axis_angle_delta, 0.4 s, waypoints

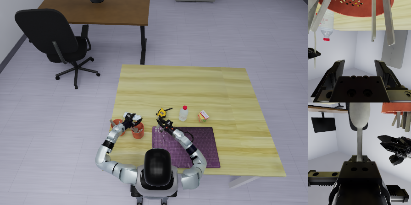R 368 27 196, 62 78 1, -78 62 0, 9. L 381 163 190, 76 -58 -28, 58 81 -10, 56. Camera -184 20 1184, 57 4 -82, 9 -100 1

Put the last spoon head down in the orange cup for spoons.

right rotation: -0.90 0.44 0.07 0.1; gripper: 0.0
left position: -2.8 -11.5 4.4; rotation: 0.33 -0.16 -0.93 17.4; gripper: 5.6
